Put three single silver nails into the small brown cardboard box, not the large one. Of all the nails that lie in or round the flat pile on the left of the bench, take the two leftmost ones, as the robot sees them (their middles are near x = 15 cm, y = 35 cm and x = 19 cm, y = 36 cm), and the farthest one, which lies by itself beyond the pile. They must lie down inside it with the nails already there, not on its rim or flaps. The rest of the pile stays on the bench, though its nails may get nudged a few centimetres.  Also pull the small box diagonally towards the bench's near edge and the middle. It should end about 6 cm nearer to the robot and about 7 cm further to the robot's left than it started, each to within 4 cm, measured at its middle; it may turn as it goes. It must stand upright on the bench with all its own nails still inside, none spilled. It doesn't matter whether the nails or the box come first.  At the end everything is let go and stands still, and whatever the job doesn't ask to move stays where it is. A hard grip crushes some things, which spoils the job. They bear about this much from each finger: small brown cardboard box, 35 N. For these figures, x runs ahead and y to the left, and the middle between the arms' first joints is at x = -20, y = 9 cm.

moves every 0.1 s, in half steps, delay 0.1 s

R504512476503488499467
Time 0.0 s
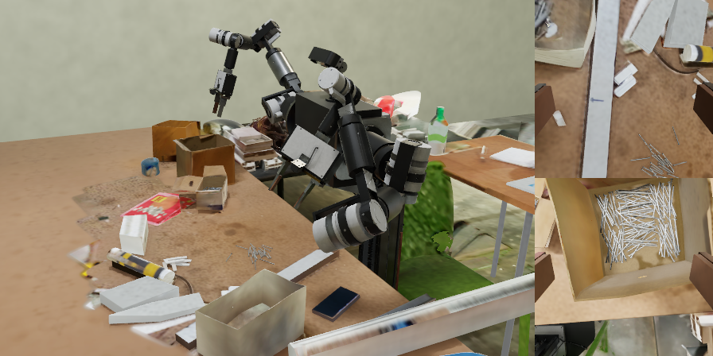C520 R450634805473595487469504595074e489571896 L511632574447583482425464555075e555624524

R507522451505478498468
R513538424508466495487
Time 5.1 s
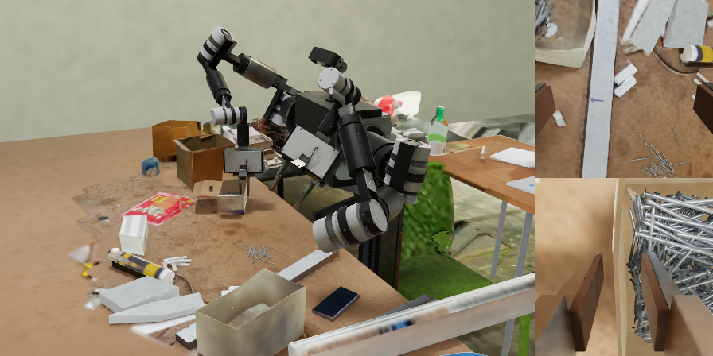C520 R481690725500600500400500506025e446573789 L511632574447583482425464555075e555624524

R500460500
R499424504
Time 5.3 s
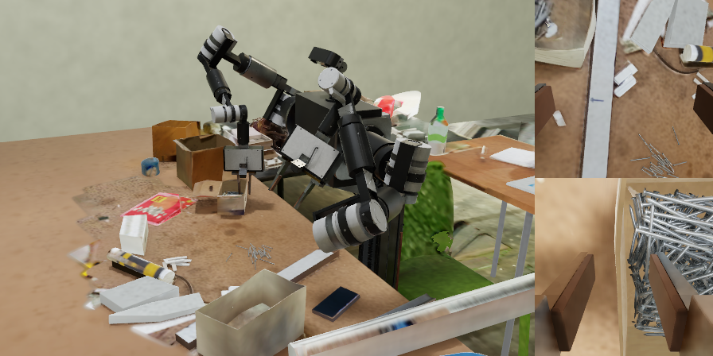C520 R481687725500600501400500506030e446572790 L511632574447583482425464555075e555624524

R495396507
R484396539497500501511
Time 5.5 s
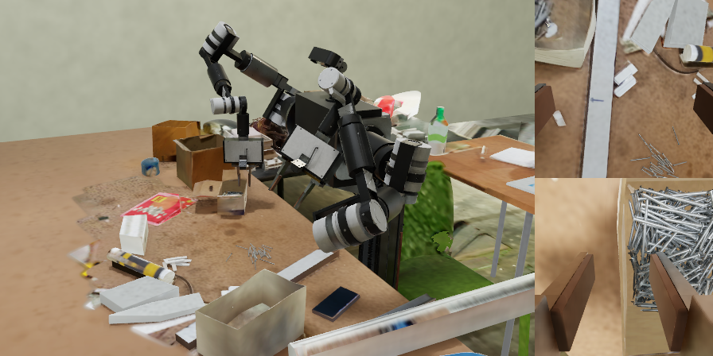C520 R481678726501600501400501506030e448568795 L511632574447583482425464555075e555624524

R473404569497500501511
R464426593500502500517
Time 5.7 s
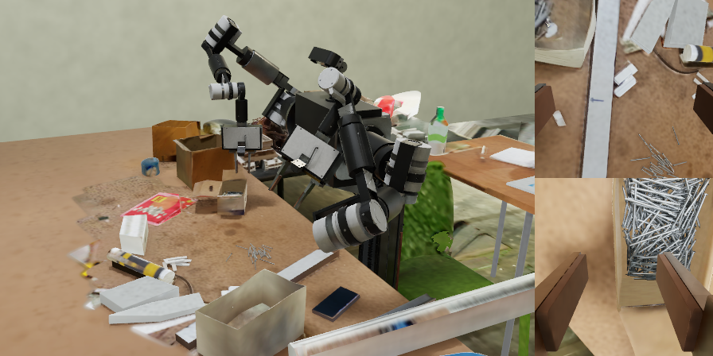C520 R479667731500600500400500505039e449563804 L511632574447583482425464555075e555624524

R458448608500502500514
R457456612498500499517
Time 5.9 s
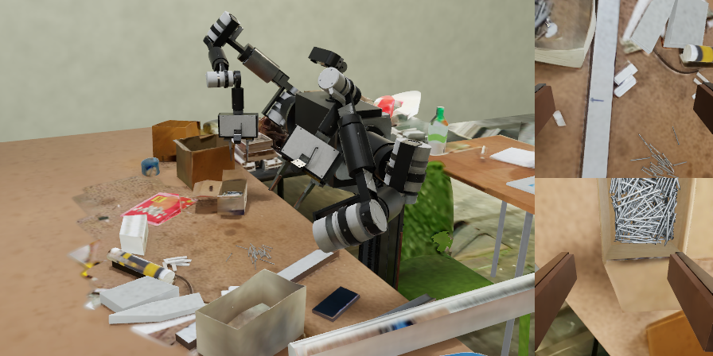C520 R474660742500600501400500506052e450561818 L511632574447583482425464555075e555624524

R458458610498500499513
R468468586500502500511
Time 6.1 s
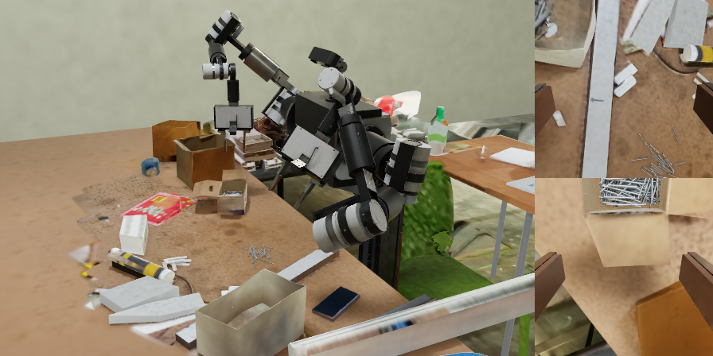C520 R470655754500600500400500505065e450561832 L511632574447583482425464555075e555624524

R477476562500502500507
R489488530
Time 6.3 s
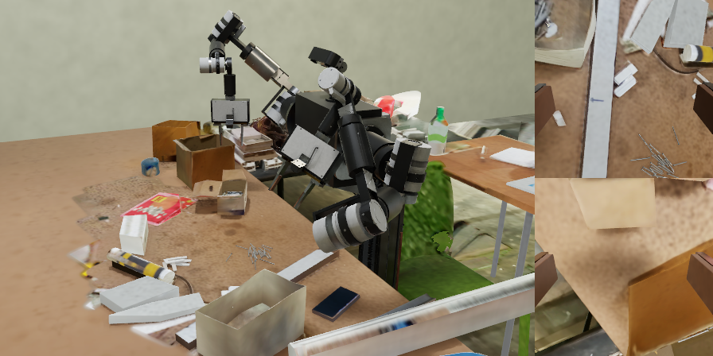C520 R467652763500600501400500506072e452562843 L511632574447583482425464555075e555624524

R497496508
hold
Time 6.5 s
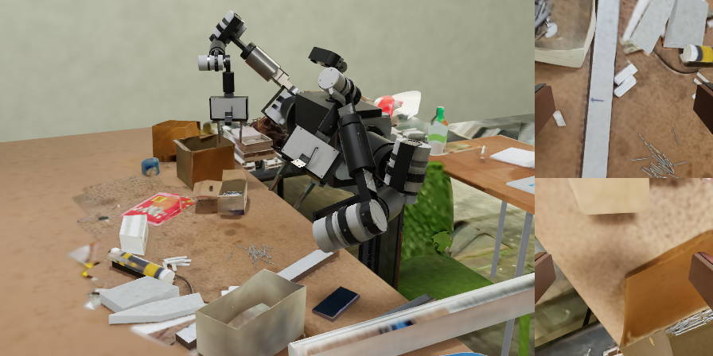C520 R466651765500600500400500506073e452562846 L511632574447583482425464555075e555624524

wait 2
L496504505501500498500e497500501
L484516522506498494500e490496505
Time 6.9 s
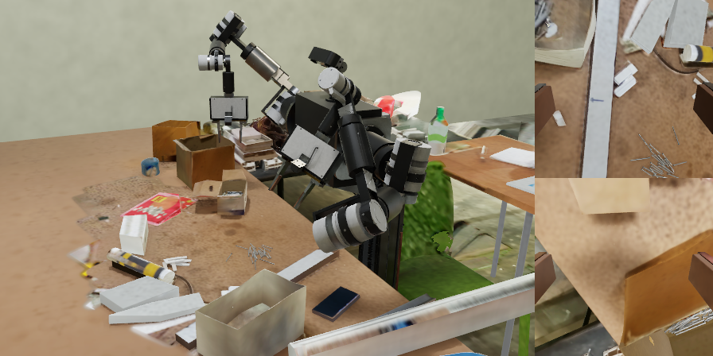C520 R466651765500600500400500506073e452562846 L511633574447583482425464555075e555624524

L469534544512494490500e481494510
L458552561514492484500e470490517
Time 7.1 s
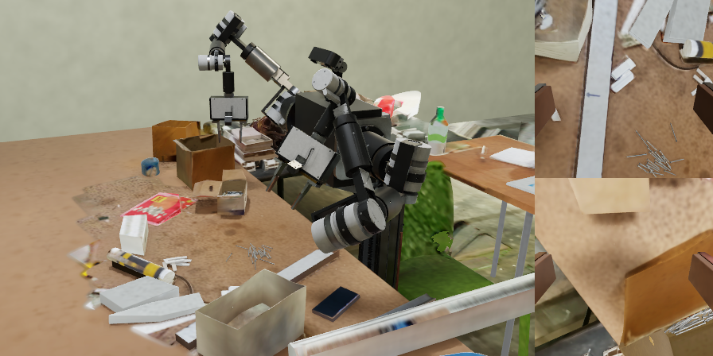C520 R466651765500600500400500506073e452562846 L509635577449585484423464553075e554624525

L454568575518488479500e462488522
L455584584520482475500e458488527
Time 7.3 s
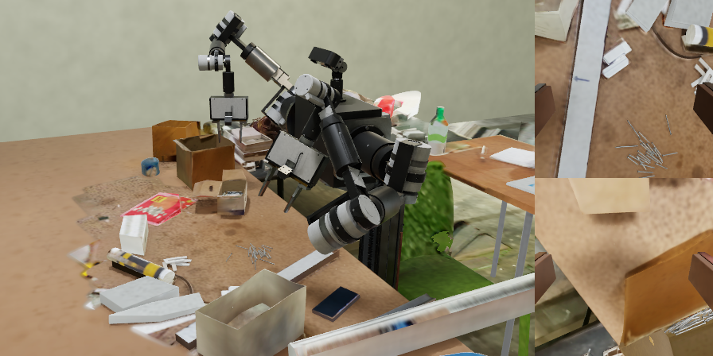C520 R466651765500600500400500506073e452562846 L505639583454588487420465549075e551623526

L460600587519478471500e455488530
L466610588519474471500e452490533
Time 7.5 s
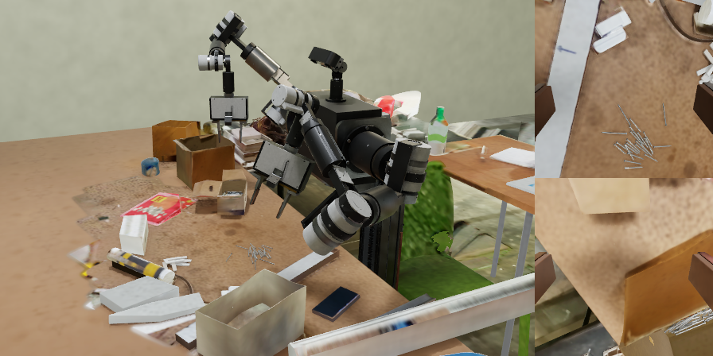C520 R466651765500600500400500506073e452562846 L499651594465593492412471538075e546621530

L474616582517468470500e453492534
L482616572513466471500e453492536
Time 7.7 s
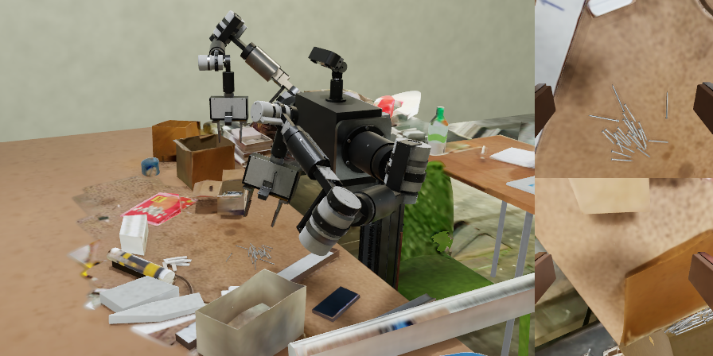C520 R466651765500600500400500506073e452562846 L495663604476597496406478526075e540620534

L490612558510466474500e457494536
L496604547506468477500e463498531
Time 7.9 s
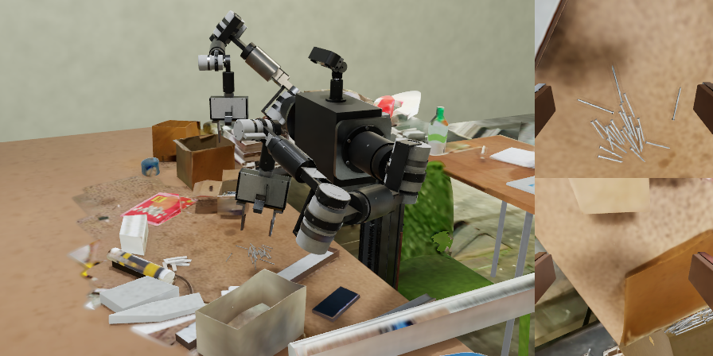C520 R466651765500600500400500506073e452562846 L493676611487599499402487513075e536619537

L500588534502472482500e468498529
L503564522500480487500e477498522
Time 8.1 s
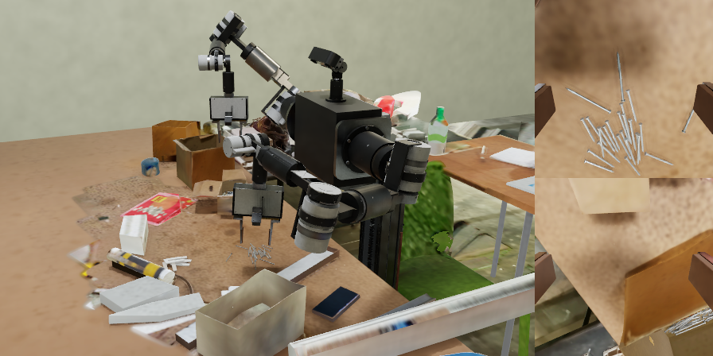C520 R466651765500600500400500506073e452562846 L493686616495600500400495501075e532619540

L502536511501488492500e487500512
L501514504e494500504
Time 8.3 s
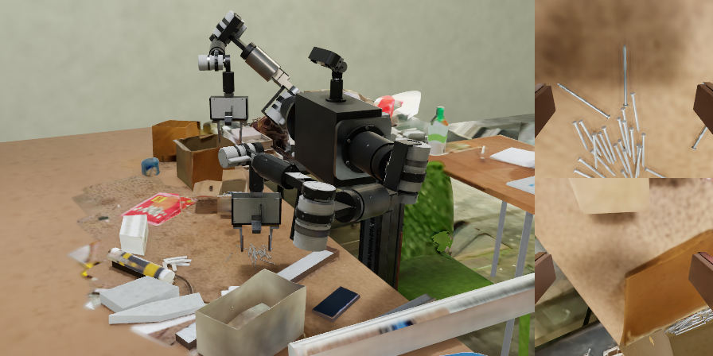C520 R466651765500600500400500506073e452562846 L493692618499600500400499494075e530619542

hold
hold
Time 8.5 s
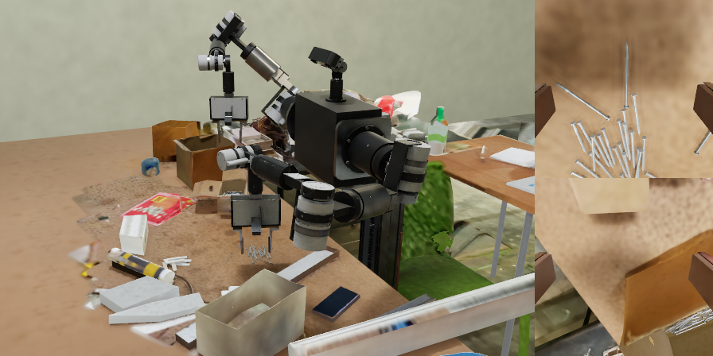C520 R466651765500600500400500506073e452562846 L493693618500600500400500493075e530619543

hold
hold
L500510500500500500460
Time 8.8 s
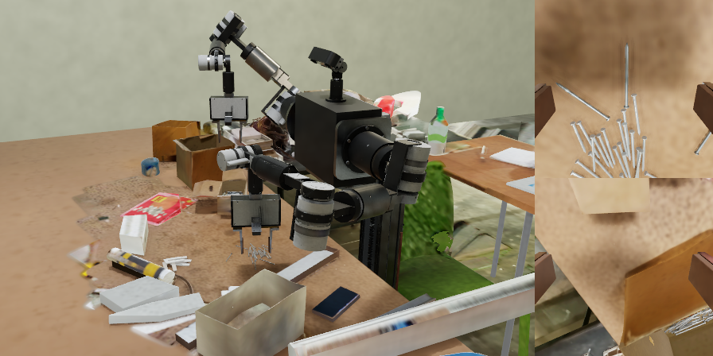C520 R466651765500600500400500506073e452562846 L493693618500600500400500493075e530619543

L499522502500500500460
L499526502498500499465
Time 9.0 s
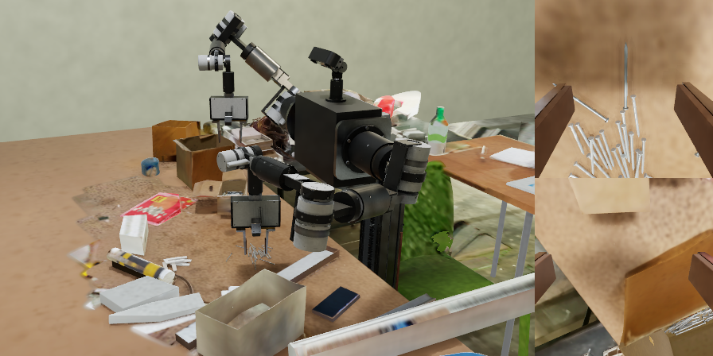C520 R466651765500600500400500506073e452562846 L493695619500600500400500493047e529620543

L499526502498500499479
L499526502500500500491
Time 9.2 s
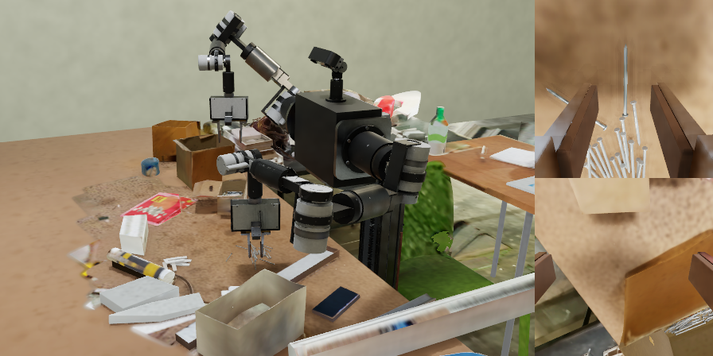C520 R466651765500600500400500506073e452562846 L493697619500600500400500493025e529621543

L500526500
L500522500
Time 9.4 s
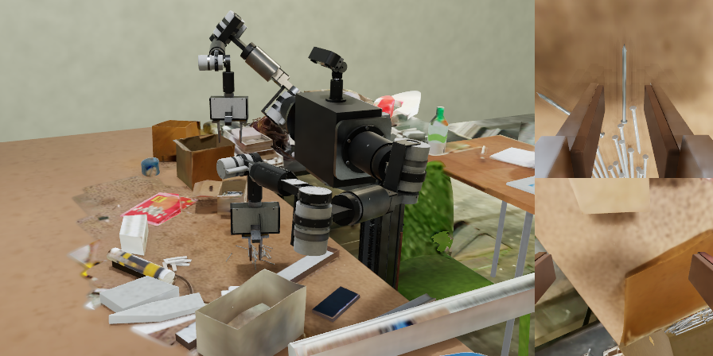C520 R466651765500600500400500506073e452562846 L493700619500600500400500493021e528622543

L499520502
L499512502
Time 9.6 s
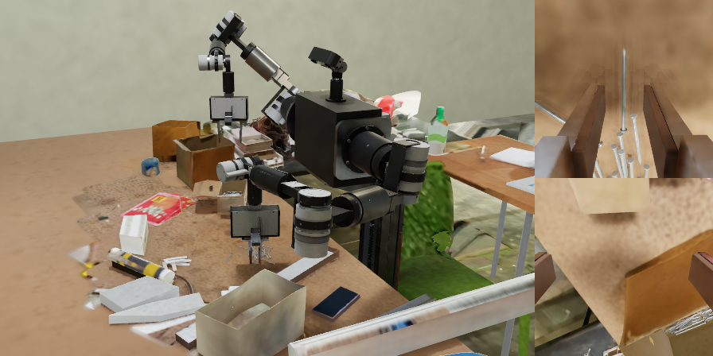C520 R466651765500600500400500506073e452562846 L493702619500600500400500493021e528623543

hold
hold
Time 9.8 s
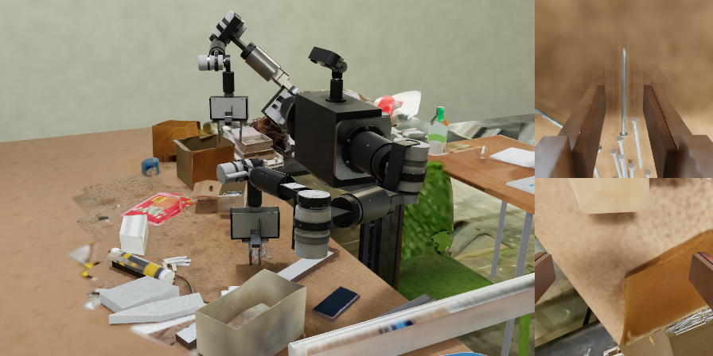C520 R466651765500600500400500506073e452562846 L493703619500600500400500493020e528624543

hold
L501502498
L500504500
L500506500
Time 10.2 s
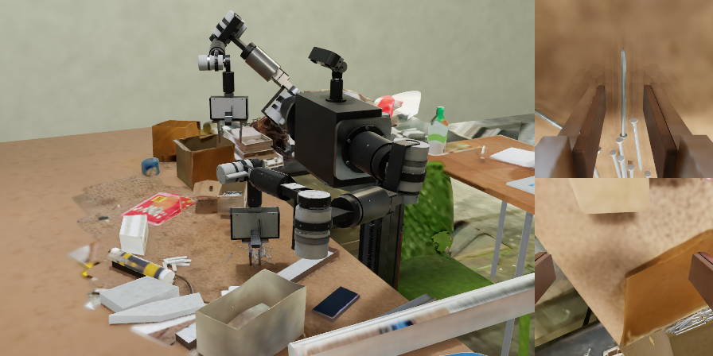C520 R466651765500600500400500506073e452562846 L493703619500600500400500493020e528624543

L500506500
L500504500
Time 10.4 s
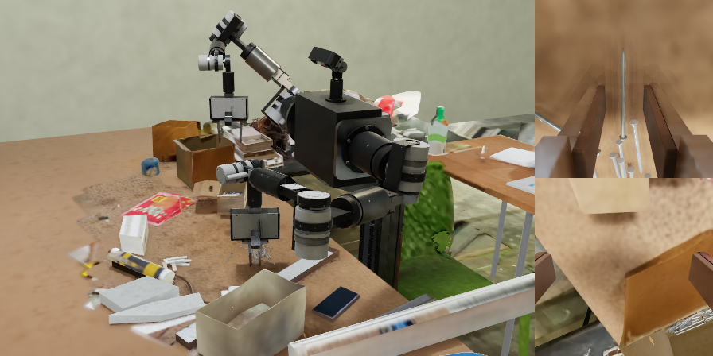C520 R466651765500600500400500506073e452562846 L493704619500600500400500493020e528625543

L500504500
L500506500
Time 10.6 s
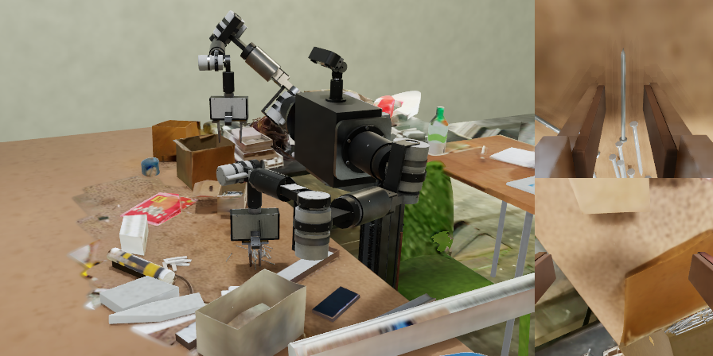C520 R466651765500600500400500506073e452562846 L493704619500600500400500493020e528625543

L501506498
L503504499
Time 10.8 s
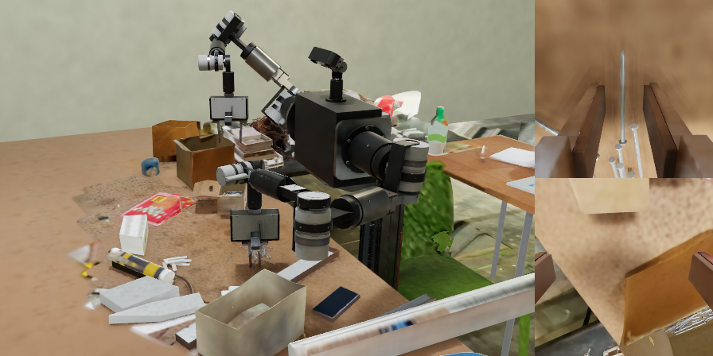C520 R466651765500600500400500506073e452562846 L493705619500600500400500493020e528625543

L502504501
L500506500e500516500
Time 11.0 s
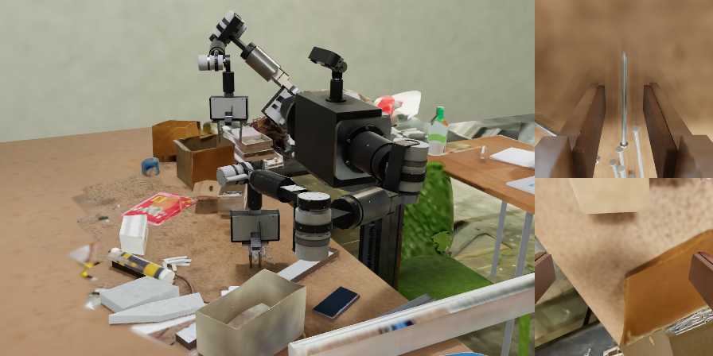C520 R466651765500600500400500506073e452562846 L493705619500600500400500493020e528626543

L500506500e500516500
L500500500
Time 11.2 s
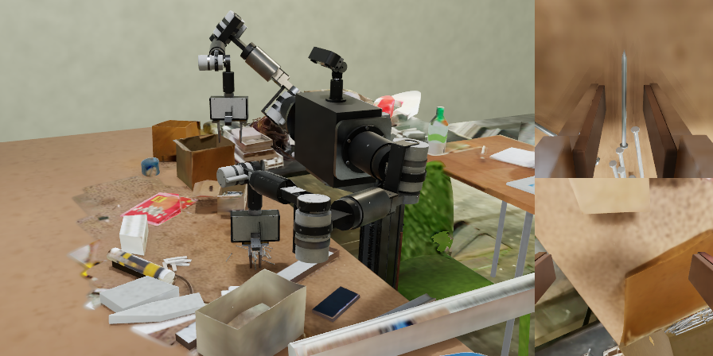C520 R466651765500600500400500506073e452562846 L493706619500600500400500493020e528627543

hold
hold
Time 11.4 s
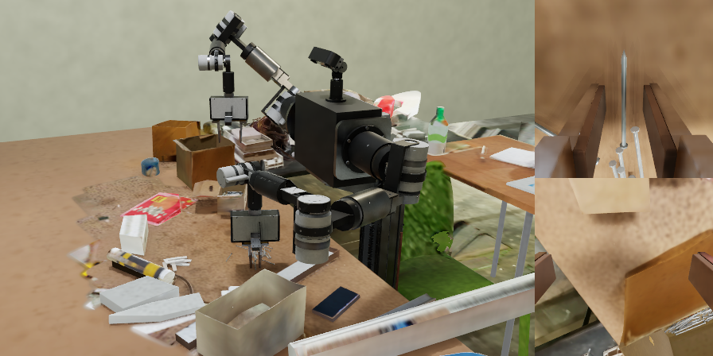C520 R466651765500600500400500506073e452562846 L493706619500600500400500493020e528627543

L500498500
L500496500
hold
L500500500500500500495
L500500500500500500495
L500500500500500500492
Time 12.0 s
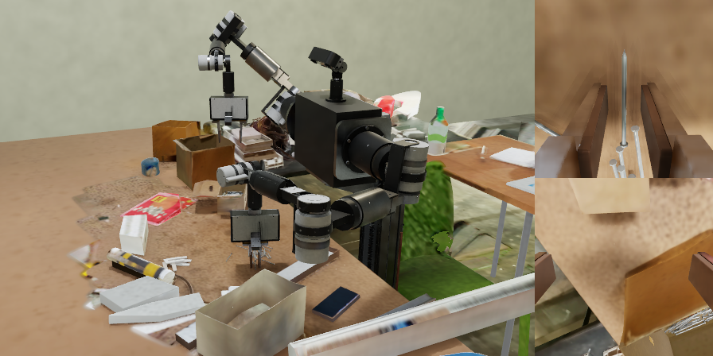C520 R466651765500600500400500506073e452562846 L493705619500600500400500493017e528627543

L500500500500500500493
L500500500500500500495
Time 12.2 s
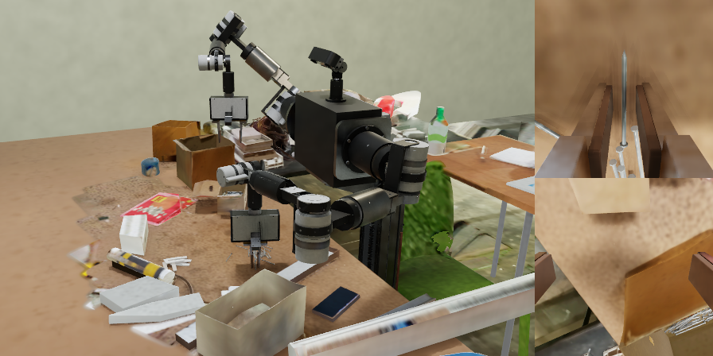C520 R466651765500600500400500506073e452562846 L493705619500600500400500493012e528627543

L500500500500500500495
L500500500500500500495
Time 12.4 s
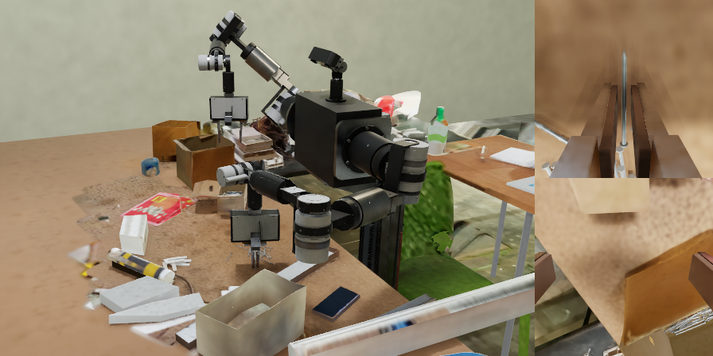C520 R466651765500600500400500506073e452562846 L493705619500600500400500493006e528627543

hold
hold
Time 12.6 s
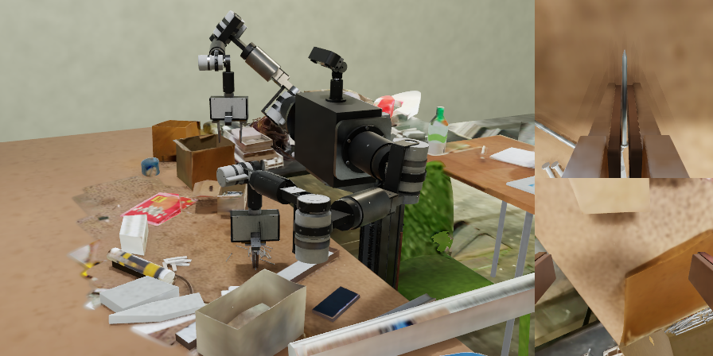C520 R466651765500600500400500506073e452562846 L493705619500600500400500493003e528627543

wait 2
L500470500500500500506
L500440500
L498460499
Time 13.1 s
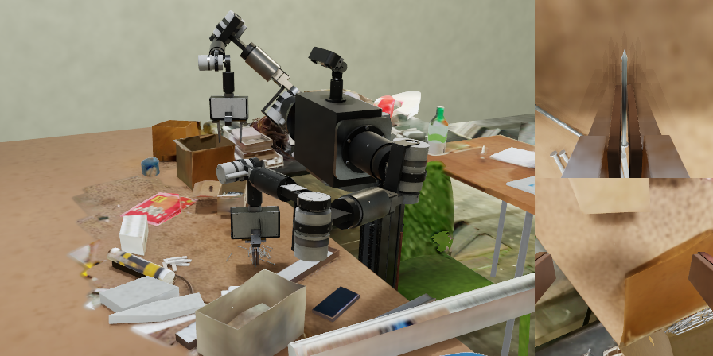C520 R466651765500600500400500506073e452562846 L493701619501600500400501493003e528625543

L500490500
hold
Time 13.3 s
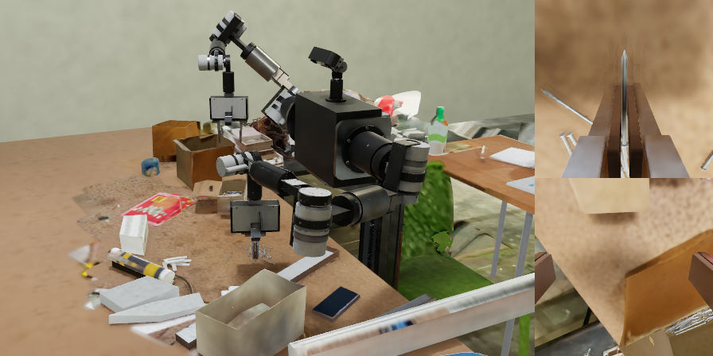C520 R466651765500600500400500506073e452562846 L493698619500600500400500493003e528623543

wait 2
L496484524504498501500
L490466545506494500500
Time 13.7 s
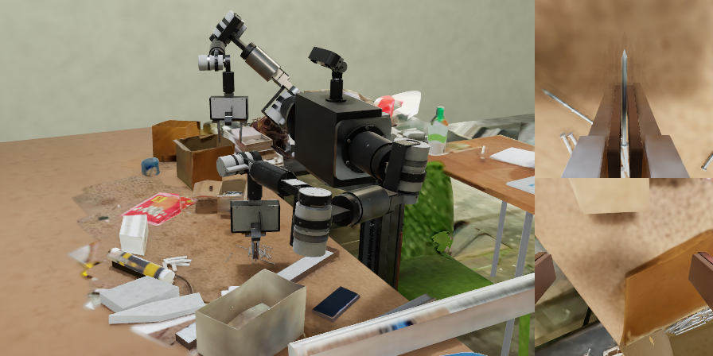C520 R466651765500600500400500506073e452562846 L493697620500600500400500492003e528622544

L484446573510490502500
L482432596514488503500
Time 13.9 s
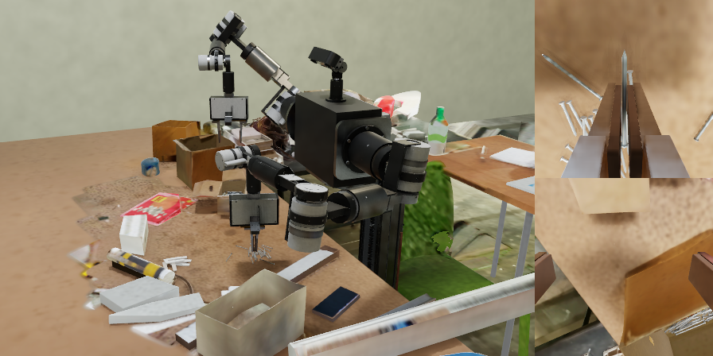C520 R466651765500600500400500506073e452562846 L492693626500600503401500489003e525620547

L479432610514488503500
L477438615514488503500
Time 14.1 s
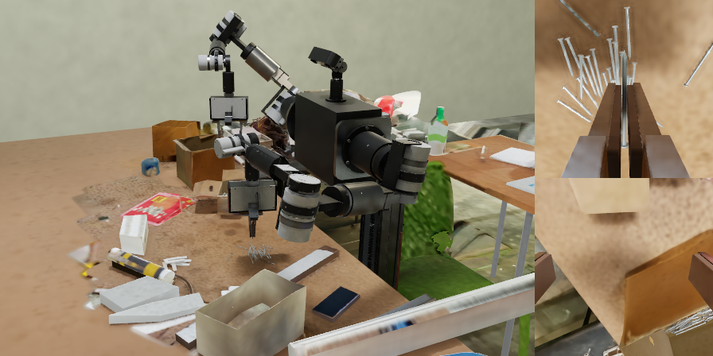C520 R466651765500600500400500506073e452562846 L490685637499600509401500484003e521617552

L478450620514488503500
L476460623516488502500
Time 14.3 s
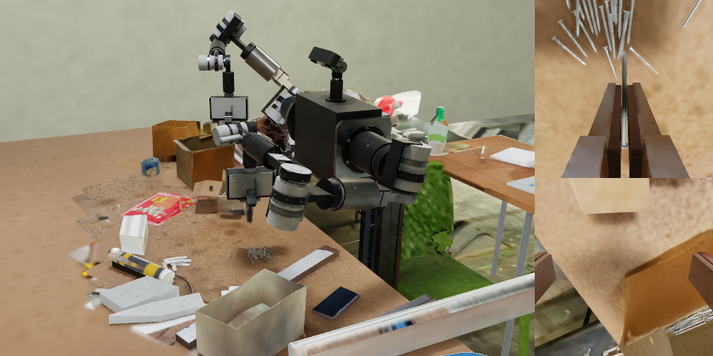C520 R466651765500600500400500506073e452562846 L487679650497599514402500480003e516613560

L477474628516488502500
L477484628514486503500
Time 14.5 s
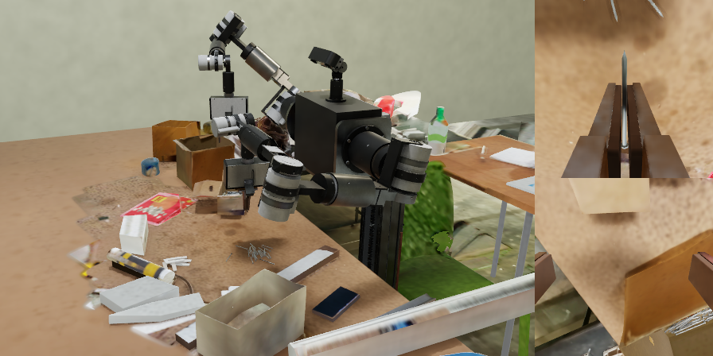C520 R466651765500600500400500506073e452562846 L485676660496598519403500476003e513612566

L477492628514486503500
L478498630515488501500
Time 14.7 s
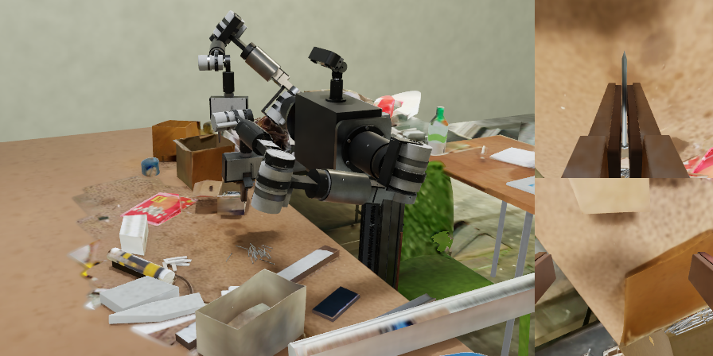C520 R466651765500600500400500506073e452562846 L482674677493596525405501469003e507610577

L478500630515488501500
L478500630515488501500
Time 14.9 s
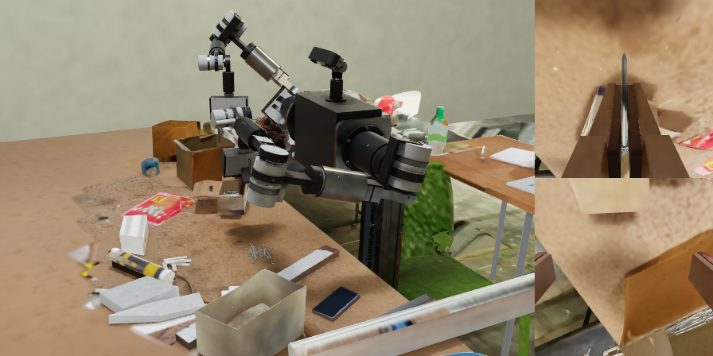C520 R466651765500600500400500506073e452562846 L479674691491595531406503465003e504610587

L478500630514488503500
L478500630512488502500
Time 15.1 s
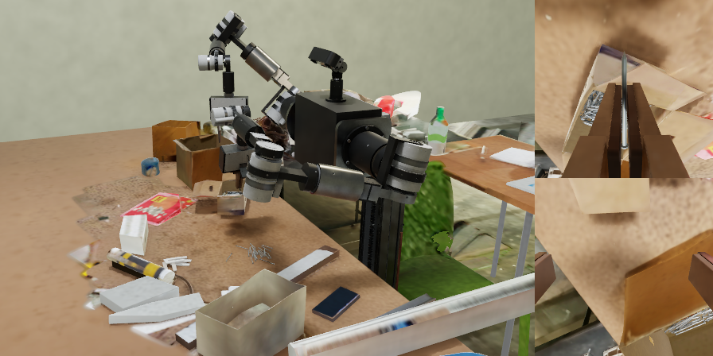C520 R466651765500600500400500506073e452562846 L476673706489593535408504460003e501611597

L481510617513488500500
L483522605515488501500
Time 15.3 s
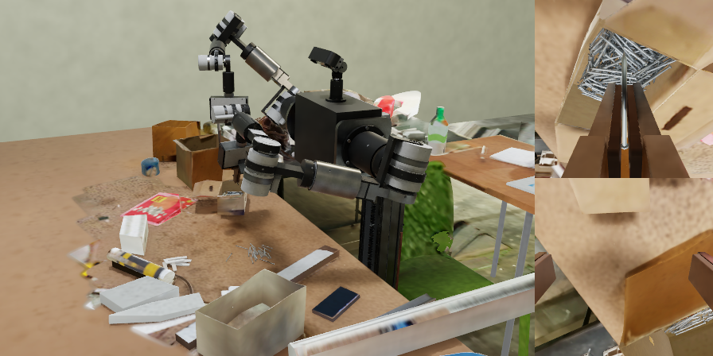C520 R466651765500600500400500506073e452562846 L474674719486591539410505456003e500611607

L489548566508494501500
L496568535e497522533
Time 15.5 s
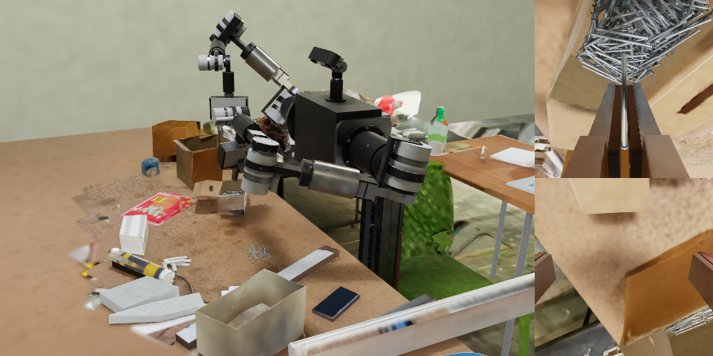C520 R466651765500600500400500506073e452562846 L472677729484589543412507453003e499614614

L498566516e498518518
L501558504
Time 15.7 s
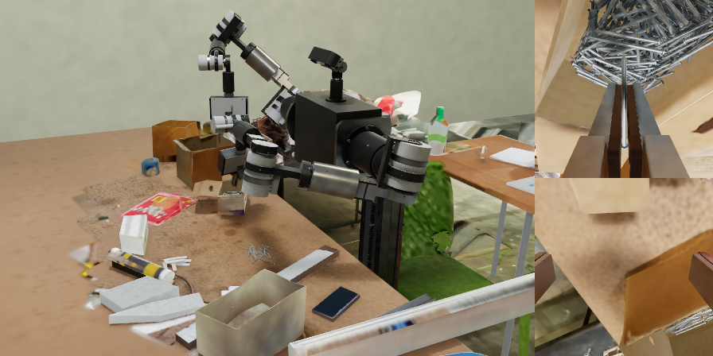C520 R466651765500600500400500506073e452562846 L471684732484589544412507453003e499616616

L502532501
L502508501
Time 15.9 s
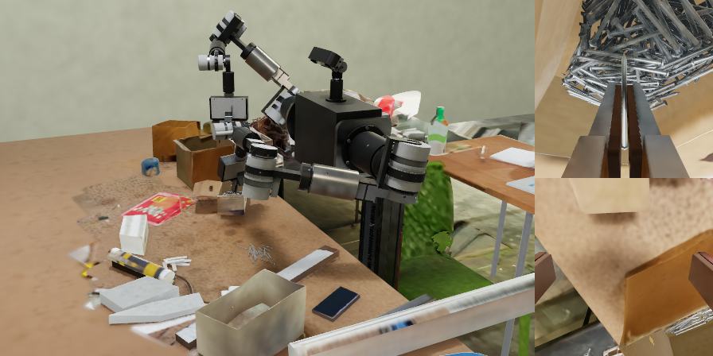C520 R466651765500600500400500506073e452562846 L471689732484589543412507453003e499618617

hold
hold
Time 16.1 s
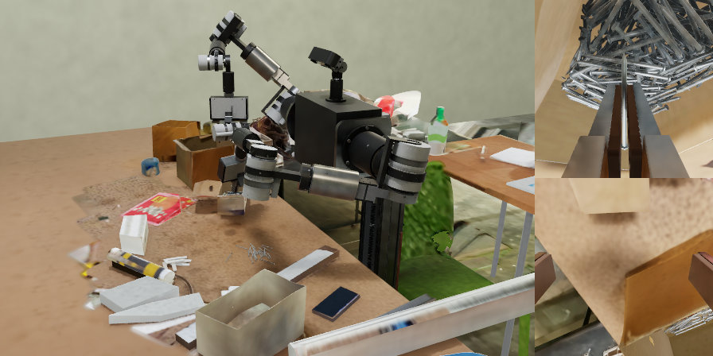C520 R466651765500600500400500506073e452562846 L471690732484589543412507453003e498619617

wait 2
L500500500500500500516
L500500500500500500516
